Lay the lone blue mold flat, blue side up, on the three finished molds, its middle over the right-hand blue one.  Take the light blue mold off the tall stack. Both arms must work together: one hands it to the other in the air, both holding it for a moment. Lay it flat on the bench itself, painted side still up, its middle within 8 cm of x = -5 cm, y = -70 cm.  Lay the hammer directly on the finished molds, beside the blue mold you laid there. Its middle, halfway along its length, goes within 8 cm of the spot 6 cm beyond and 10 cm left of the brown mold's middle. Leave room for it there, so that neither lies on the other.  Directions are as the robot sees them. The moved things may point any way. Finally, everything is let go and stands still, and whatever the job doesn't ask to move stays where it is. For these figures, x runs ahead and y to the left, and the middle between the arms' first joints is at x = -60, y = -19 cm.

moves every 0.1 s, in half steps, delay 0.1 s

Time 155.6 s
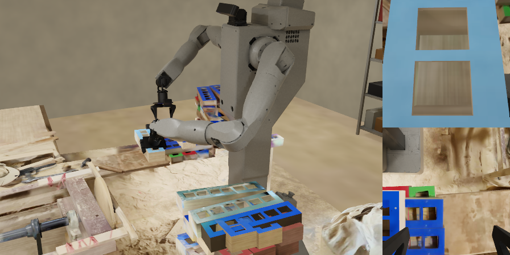C520 R460690804505594465407492465089e519589897 L450708731477579557594502535079e547651633

R461464443489498500500
R461464443491498501500
R464468440493498502500
R466470436492498499500
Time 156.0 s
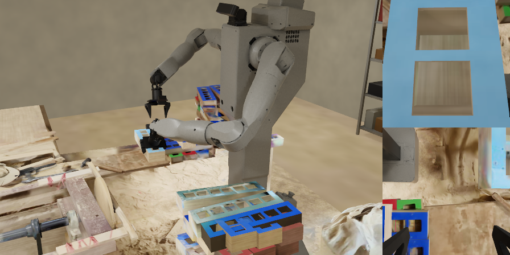C520 R453684793505592460407490465089e514594893 L450708731477579557594502535079e547651633

R470474431492498499500
R470478430
R475482427
R479486424496498501500
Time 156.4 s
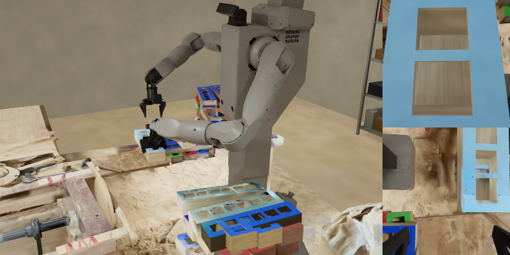C520 R448680781506590457407490465089e506601888 L450708731477579557594502535079e547651633

R483490424e462556463
R485494424e464560459
R490502422e463560455
R502514420
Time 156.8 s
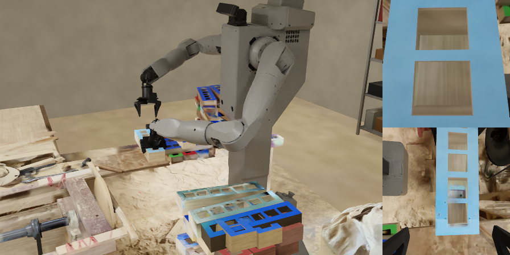C520 R443676767504589455407487465089e499609882 L450708731477579557594502535079e547651633

R504508448
R493510461
R488516470
R486518467
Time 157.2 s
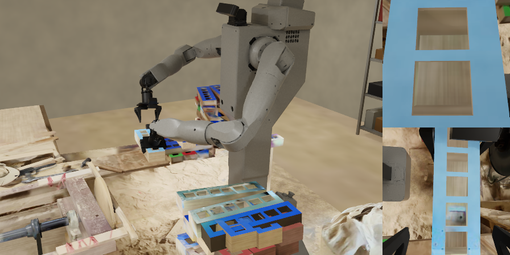C520 R443680758506590456407489465089e494616875 L450708731477579557594502535079e547651633

R497522473
R497524490
R496522501
R494520504
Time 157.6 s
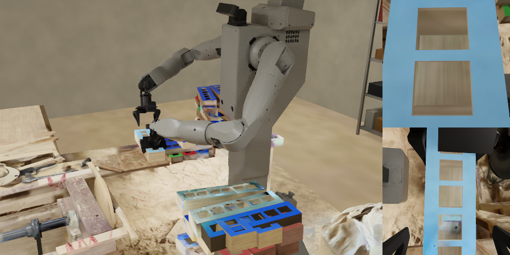C520 R443683754506589455407489464089e492620872 L450708731477579557594502535079e547651633

R497520501
R497518501
R498516499
R498516499
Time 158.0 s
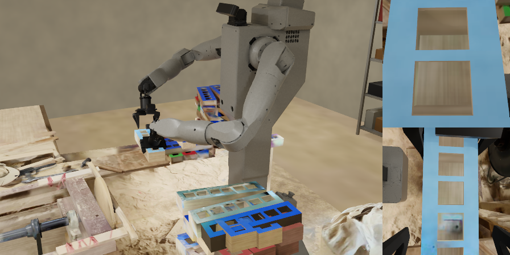C520 R443686755506589456407489464089e493620872 L450708731477579557594502535079e547651633

R498510499
R497506501
hold
hold
